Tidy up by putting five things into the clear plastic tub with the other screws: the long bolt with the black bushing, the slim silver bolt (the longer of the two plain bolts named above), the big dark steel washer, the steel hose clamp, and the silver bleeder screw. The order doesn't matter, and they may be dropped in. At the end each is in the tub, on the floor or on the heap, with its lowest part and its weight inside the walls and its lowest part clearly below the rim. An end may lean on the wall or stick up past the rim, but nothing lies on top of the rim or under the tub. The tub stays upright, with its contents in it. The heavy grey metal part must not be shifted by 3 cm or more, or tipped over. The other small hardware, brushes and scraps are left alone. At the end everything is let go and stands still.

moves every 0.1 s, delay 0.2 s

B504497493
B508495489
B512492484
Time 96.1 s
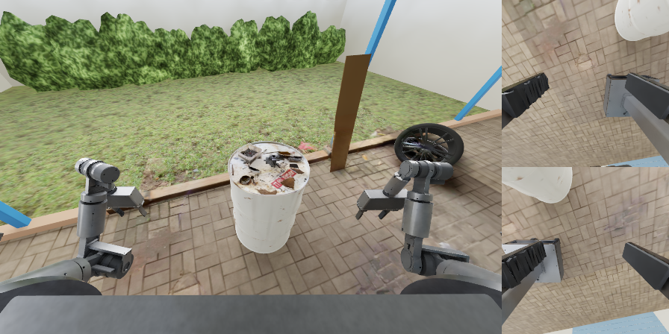C543 R640673353503600499600497501096e649656301 L371670353502600502600498501096e369656303 E500543

B516490481
B517488479
B518488478
B518487478
B518487478
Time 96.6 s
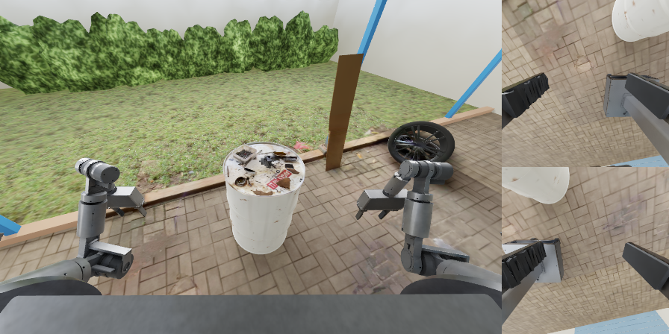C543 R633678357503600499600497500096e641661305 L364675357502600502600498500096e361661306 E500543

B518487478
B518488478
B518488478
B518488478
B518488478
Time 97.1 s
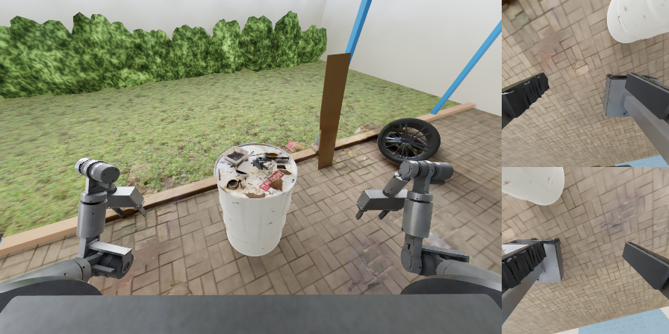C543 R637679351503600499600497498096e643662299 L368676358502600502600498498096e364662307 E500543

B518487478
B518487478
B518487478
B518488478
B518488478
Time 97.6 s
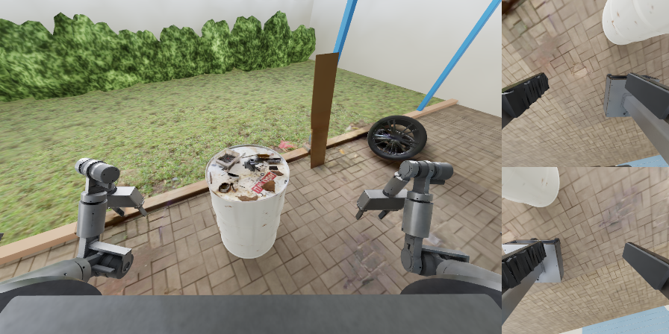C543 R635674355503600499600497500096e643657304 L367671358502600502600498499096e363657307 E500543

B518488478
B518488478
B518488478
B518488478
B518488478
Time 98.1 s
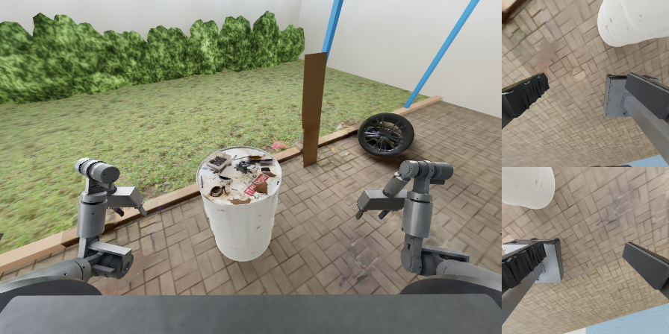C544 R637676352503600499600497499096e644659300 L369673357502600502600498498096e364659306 E500543

B518488478
B518488478
B518487478
B519487478
B519487478
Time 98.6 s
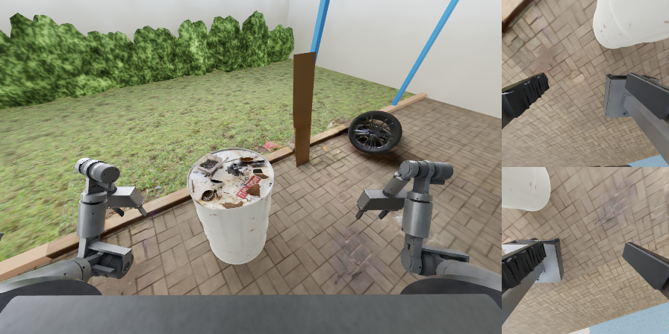C543 R638675353503600499600497500096e646657302 L369671356502600502600498499096e366657305 E500543

B519488478
B519488478
B518488478
B518488478
B518488478
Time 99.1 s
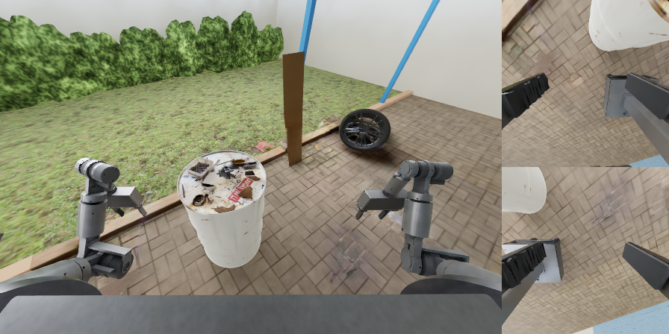C543 R634675354503600499600497499096e642657302 L366671358502600502600498499096e362657307 E500543

B518488478
B518488478
B518488478
B518488478
B518488478
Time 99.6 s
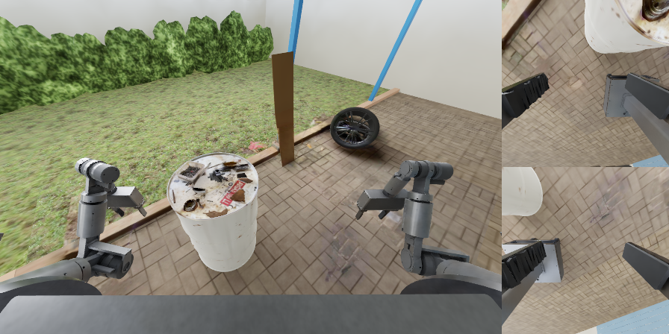C543 R636674356503600499600497499096e643657304 L367671359502600502600498499096e363657308 E500543

B519488478
B519488478
B519488478
B519488478
B518488478
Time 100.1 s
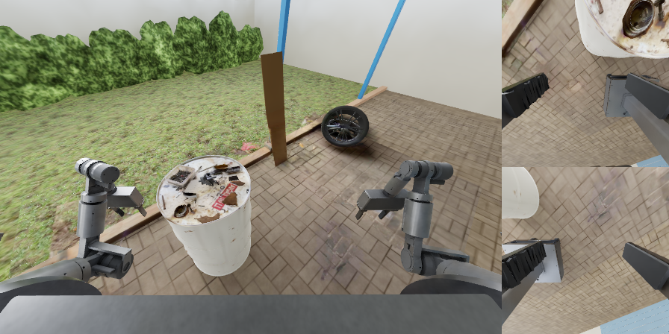C543 R640676355503600499600497499096e647659303 L371673360502600502600498498096e367659309 E500543

B518488478
B518488478
B518488478
B519488478
B519488478
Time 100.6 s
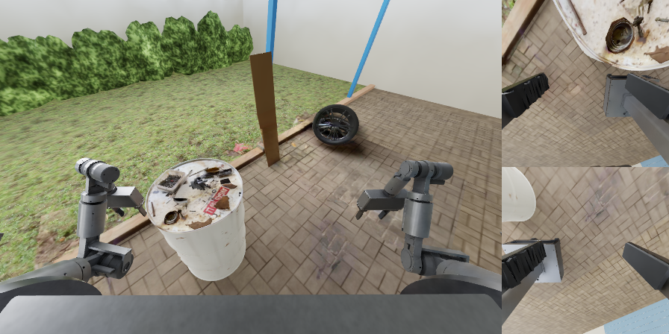C544 R633675352503600499600497499096e640658300 L365672356502600502600498499096e361658305 E500543

B519488478
B519488478
B518488478
B518488478
B518488478
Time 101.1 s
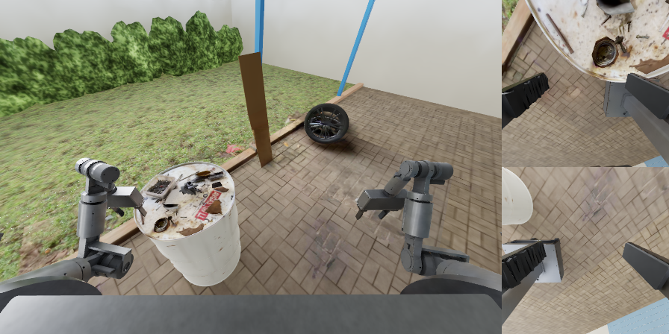C543 R639677349503600499600497499096e646660297 L370674354502600502600498498096e366660303 E500543

B518489478
B519489478
B519489478
B519488478
B519488478
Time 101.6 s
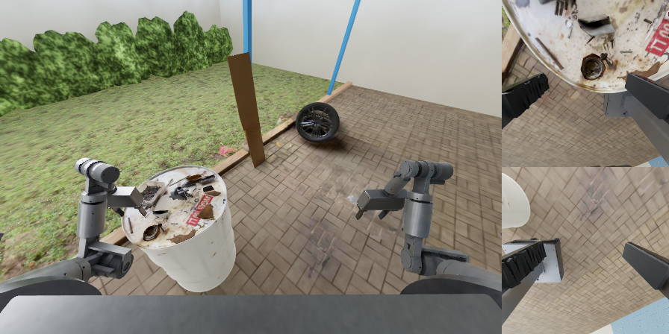C543 R638673352503600499600497499096e645656300 L370670358502600502600498498096e365656307 E500543

B518488478
B518488478
B518489478
B518489478
B515491484
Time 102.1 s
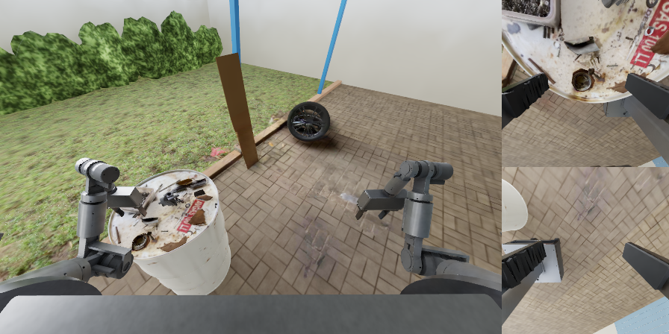C543 R636676356503600499600497500096e643659304 L368672358502600502600498500096e364659307 E500543

B511494489
B507497493
hold
hold
hold
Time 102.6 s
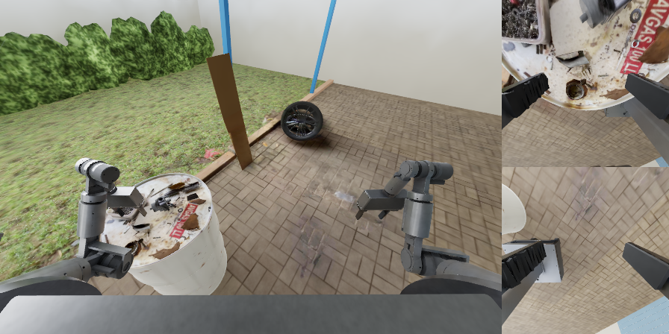C543 R639679350503600499600497500096e646662298 L370676352502600502600498500096e366662300 E500543

hold
hold
L503502501500500500460
L506504502500500500460
L509506503500503500465
L511508504500505500475
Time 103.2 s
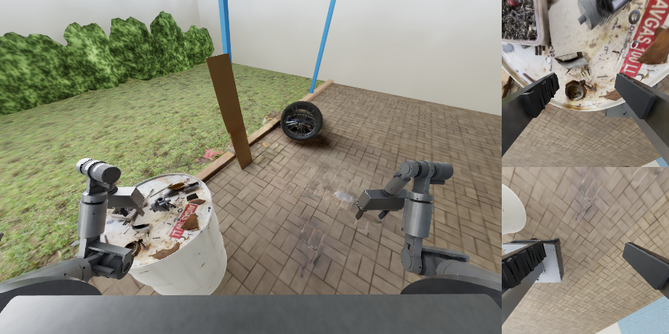C543 R638679350503600499600497500096e646662298 L371677352502600502600498500060e367662300 E500543

L515511505500511500492
L518513506500517501500
L519515507499522501500
L521517508499526500500
L522517508500529501500
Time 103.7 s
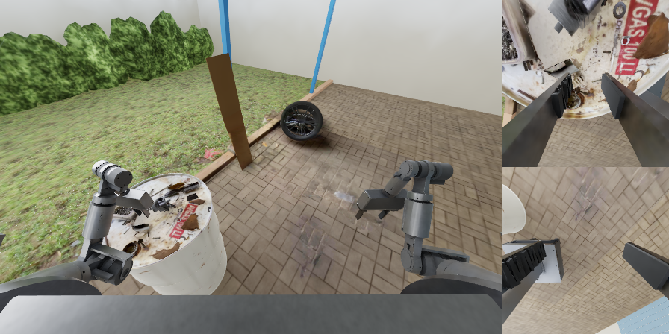C543 R638679350503600499600497500096e646662298 L380683355502600502596499472035e366662298 E500543

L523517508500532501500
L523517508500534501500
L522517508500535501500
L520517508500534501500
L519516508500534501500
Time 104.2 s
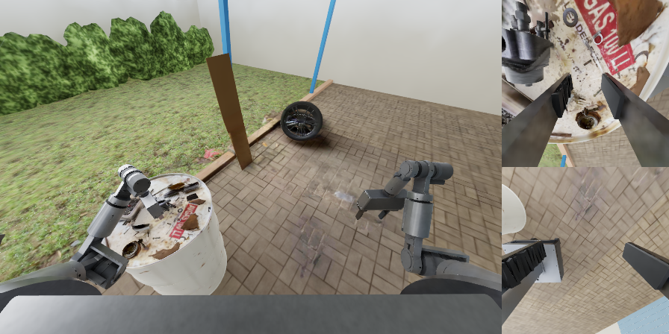C543 R638679350503600499600497500096e646662298 L393693360502600501560500420035e362660300 E500543

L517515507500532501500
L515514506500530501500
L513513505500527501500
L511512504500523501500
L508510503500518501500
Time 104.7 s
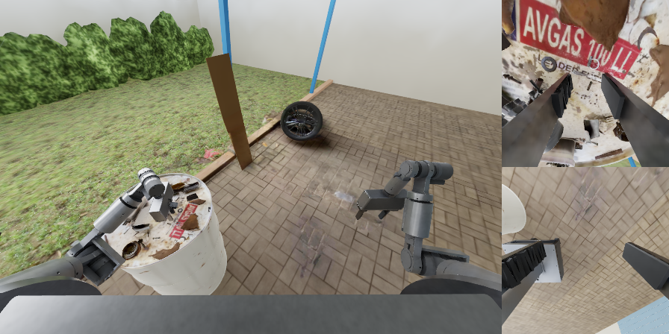C543 R638679350503600499600497500096e646662298 L403701364501600500502500400035e360657304 E500543

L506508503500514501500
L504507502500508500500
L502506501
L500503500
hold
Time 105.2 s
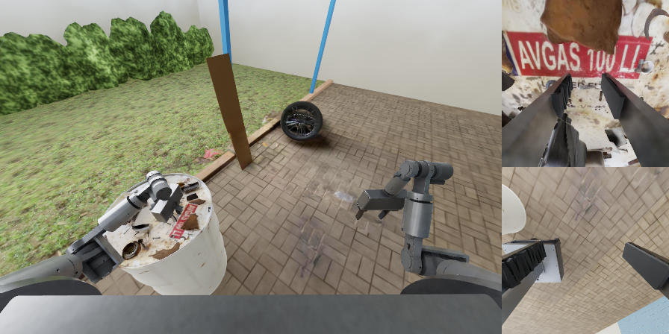C543 R638679350503600499600497500096e646662298 L406706366500600500481500402035e359656306 E500543

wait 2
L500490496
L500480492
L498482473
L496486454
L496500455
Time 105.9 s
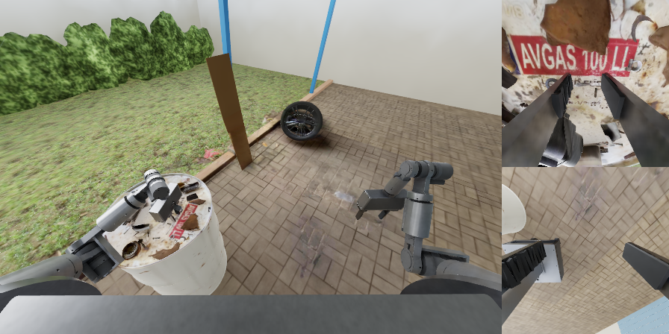C543 R639679350503600499600497500096e646662298 L406700359500600500480500402035e358657304 E500543

L496512462499500501500
L497516477
L499518491
L499510496
L499502499
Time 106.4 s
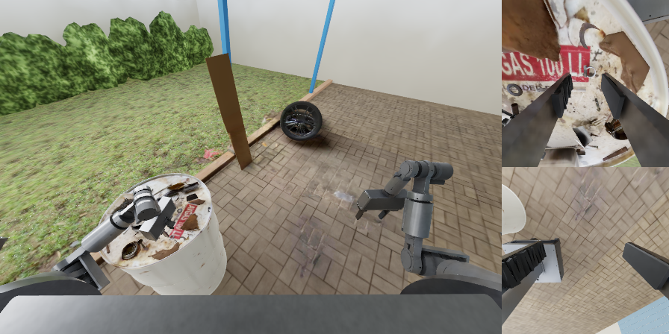C543 R634676354503600499600497500096e642659302 L400702347499600500480499402035e349658296 E500543

L500500500
hold
L500507500
L500515499501500499500
L499516499
L499514499
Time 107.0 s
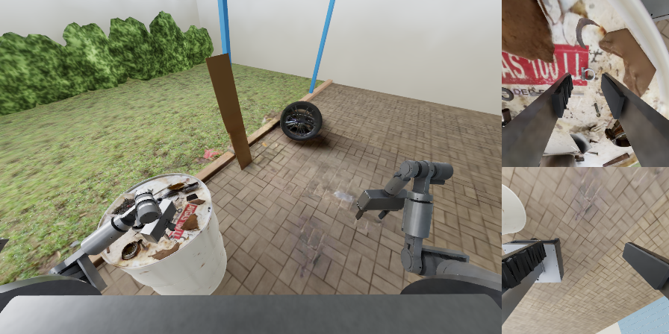C543 R634676354503600499600497500096e642659302 L400706346500600500480500402035e348659294 E500543

L500510499
L500507499
L500503500
hold
hold
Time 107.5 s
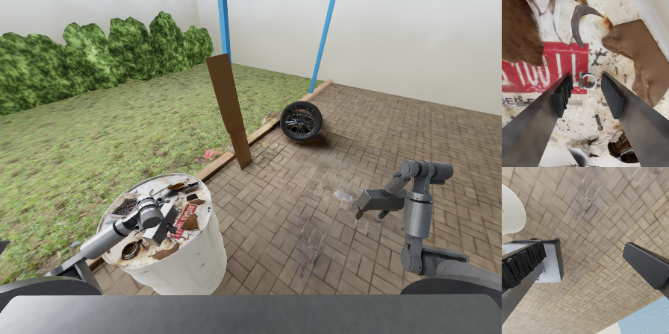C543 R634676354503600499600497500096e642659302 L400710346500600500480500402035e347660291 E500543

hold
L500500500500501500475
L500500500500501500475
L500500500500500500492
L500500500500500500492
L500500500500500500491
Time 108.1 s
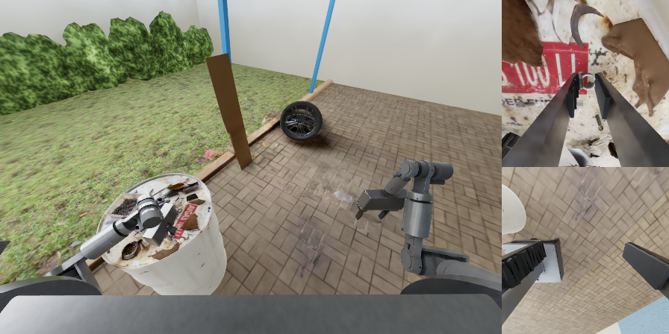C543 R634676354503600499600497500096e642659302 L399711346500600500480500402019e347659291 E500543

L499490500
L499480500
L493467506
L486456511
L474458519
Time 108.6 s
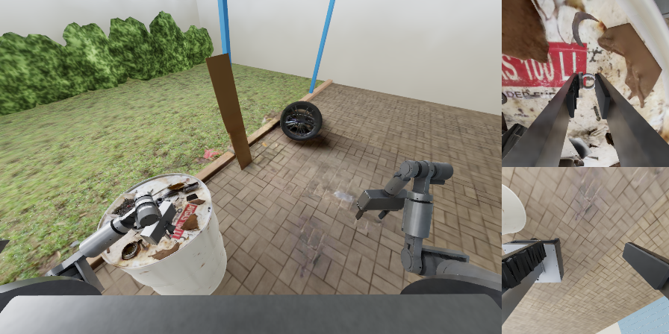C543 R634676354503600499600497500096e642659302 L398702346500600500479500402019e346658295 E500543

L464464526
L457474530e484485516
L453481532e481485513
L452488532
L451493533
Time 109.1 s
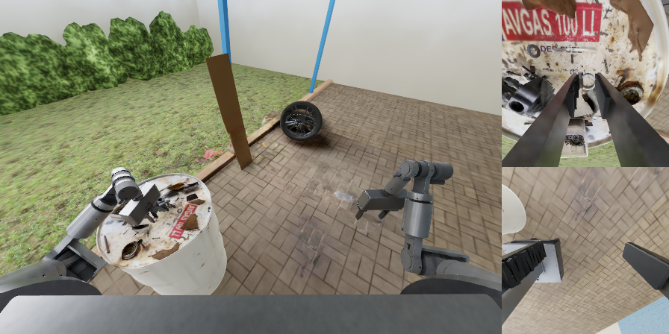C543 R634676354503600499600497500096e642659302 L377685360500600500479500402019e339650304 E500543

L450496532
L450497532
L450500532
L450503533
L452508531
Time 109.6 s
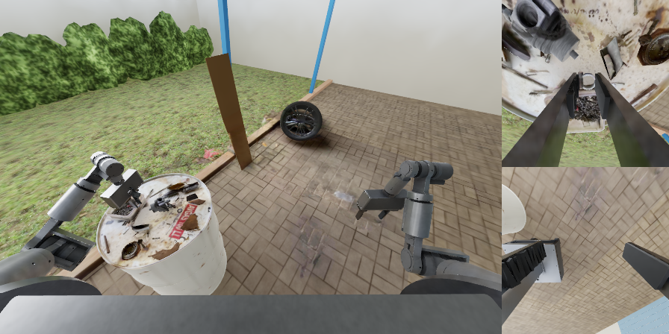C543 R634676354503600499600497500096e642659302 L350683378500600500479500402019e327640309 E500543

L455512528
L466518521
L476523515
L488521507
L496517501
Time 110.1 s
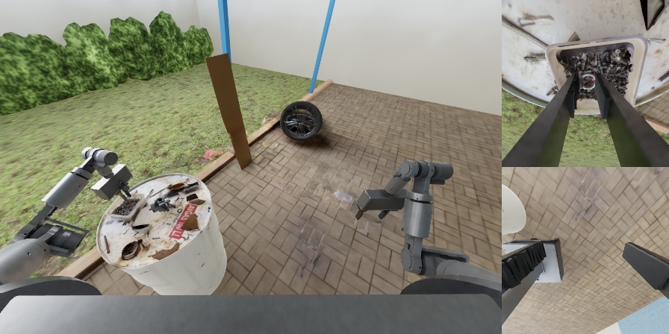C543 R634676354503600499600497500096e642659302 L329692392500600500480500402019e324634313 E500543

L499509500
hold
hold
hold
L500500500499500500518
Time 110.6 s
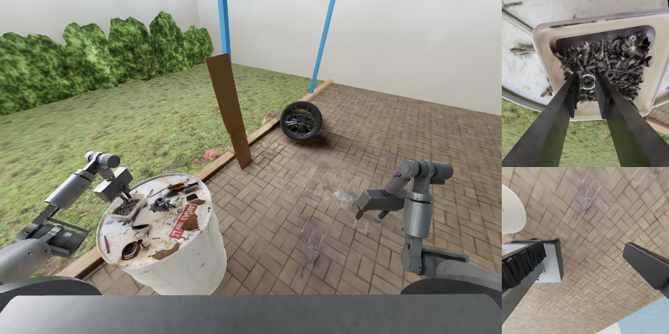C543 R634676354503600499600497500096e642659302 L328696392500600500480500402019e324634313 E500543

L500499500499500500518
L505490500
L509483499
L525478498
L540476496
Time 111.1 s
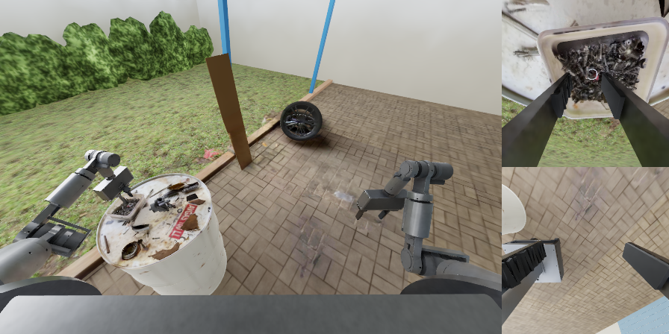C543 R634676354503600499600497500096e642659302 L330692392500600499480499402036e326634315 E500543

L549478496
L554479495500501500500
L557481495
L557483495500502500500
L558487495
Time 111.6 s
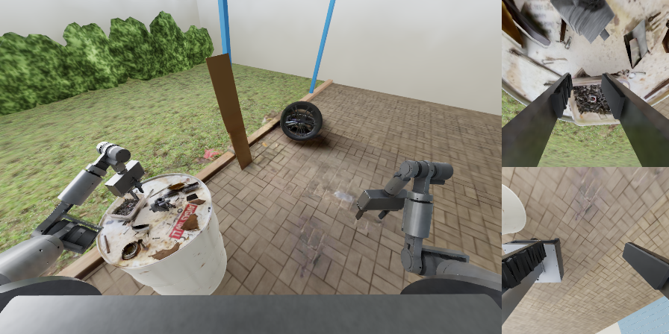C543 R634676354503600499600497500096e642659302 L354681389500600499479499402036e334636319 E500543

L559490495
L558503495500502500500
L556514495
L543530495
L531543496500501500500
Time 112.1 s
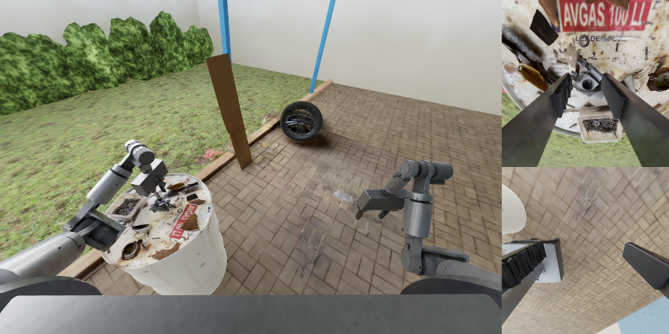C543 R634676354503600499600497500096e642659302 L386679387500600500477500403036e351640324 E500543

L517542496
L506537497499501501500
L502527498
L500518499
L499509500
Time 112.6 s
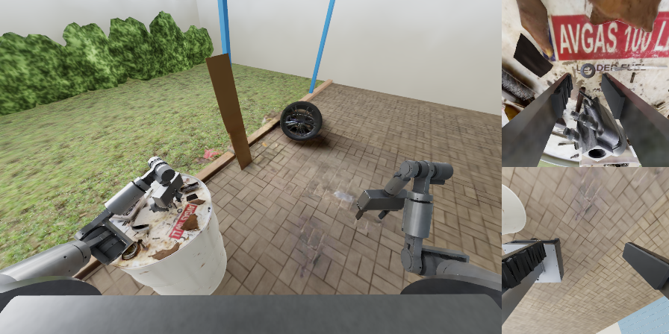C543 R634676354503600499600497500096e642659302 L398700385500600500475500403036e359646320 E500543

hold
hold
hold
L499506500
L498512499
L498514499
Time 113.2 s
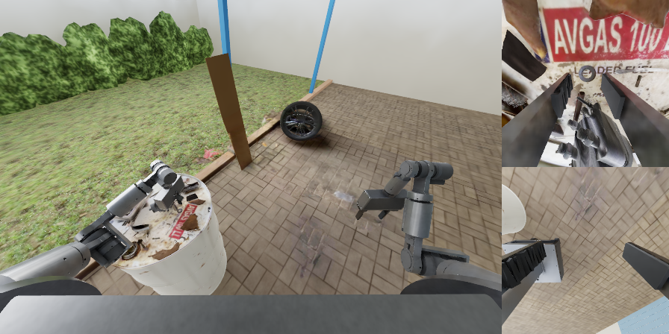C543 R634676354503600499600497500096e642659302 L398703385500600500475500403036e359647318 E500543

L499513499
L500511499
L500509500
L500506500
L499505500
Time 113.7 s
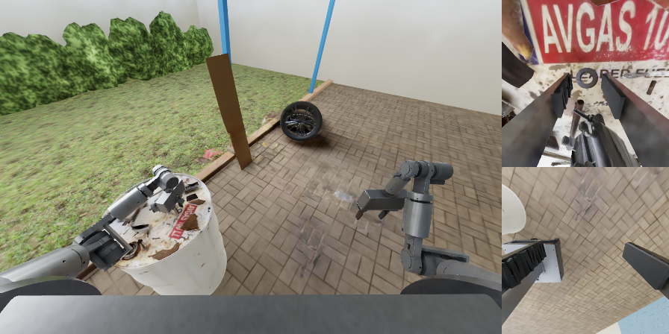C543 R634676354503600499600497500096e642659302 L397710385500600500475500403036e358649317 E500543

L499502500
hold
hold
hold
L500500500
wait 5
L500500500500500500480
L500500500500500500480
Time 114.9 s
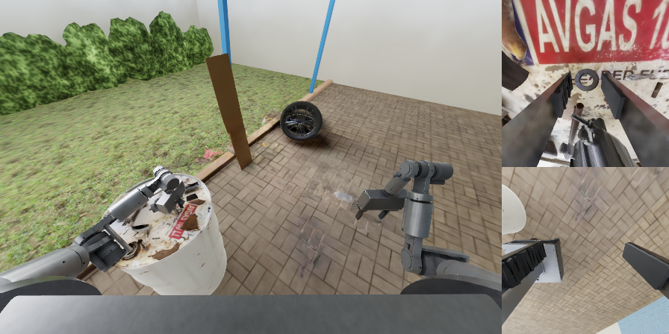C543 R634676354503600499600497500096e642659302 L397711385499600500475500403036e359649316 E500543

L500500500500500500490
L500500500500500500490
L500500500500500500490
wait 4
L500489500500500500507
L500478500
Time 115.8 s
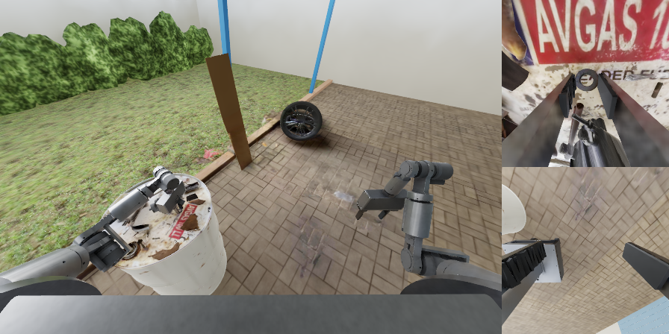C543 R634676354503600499600497500096e642659302 L397711385499600500475500403027e358648317 E500543

L500465501502496499500
L500455501503493499500
L496454501504489499500
L492454502506486498500
L480460501507484498500
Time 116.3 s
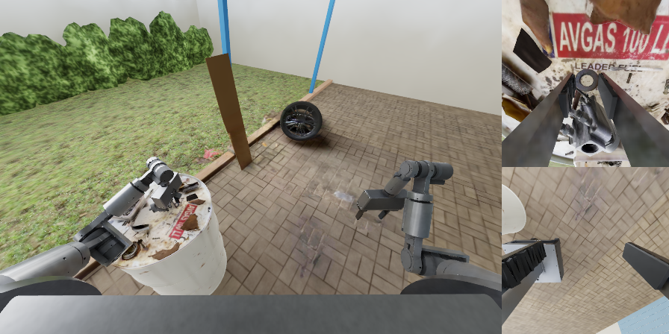C543 R634676354503600499600497500096e642659302 L396691385500600503486503401027e357647318 E500543

L469467501508482498500
L461482500509480498500
L455494499509478497500
L452502498509478497500
L452507499509478498500
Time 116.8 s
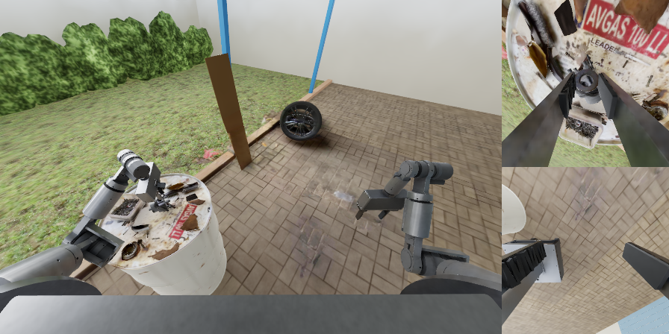C543 R634676354503600499600497500096e642659302 L378677385500598520524519405027e348649312 E500543

L453509498508478498500
L453509497508478498500
L453510497508480498500
L453511497507482498500
L454514497505484498500
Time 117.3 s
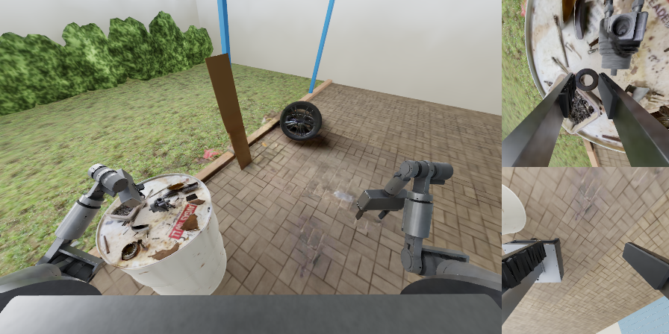C543 R634676354503600499600497500096e642659302 L352681385493593536561532428027e336654295 E500543

L455517498505487499500
L461521498504491499500
L467525497502494499500
L480522497500496500500
L492519498
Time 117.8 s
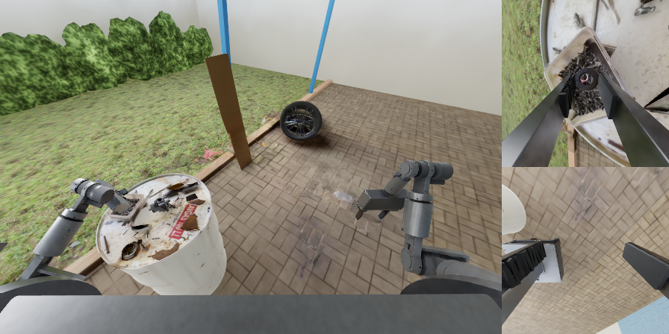C543 R634676354503600499600497500096e642659302 L329691384487590542576536446027e330656281 E500543

L498510500
L500502499
hold
hold
L500499500500500500514
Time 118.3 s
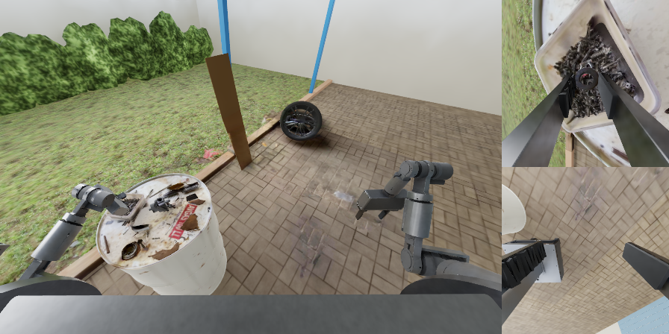C543 R634676354503600499600497500096e642659302 L328696384486590541577536447027e329657278 E500543

L500499500500500500514
L504491497
L509483493500501500500
L525486482497506500500
L539491471494511500500
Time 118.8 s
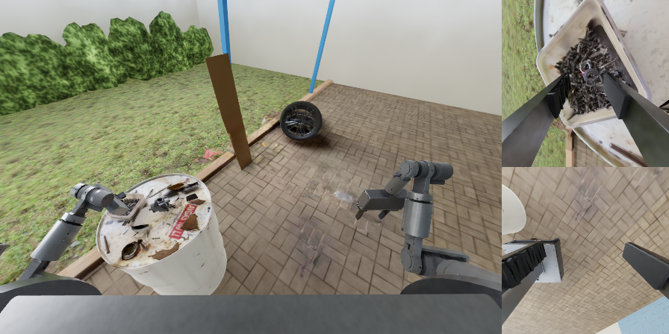C543 R634676354503600499600497500096e642659302 L330692382486590541576536446041e330657278 E500543

L546498467491516501500
L549504464489520501500
L550505464487523501500
L549506464486525501500
L548508466487524501500
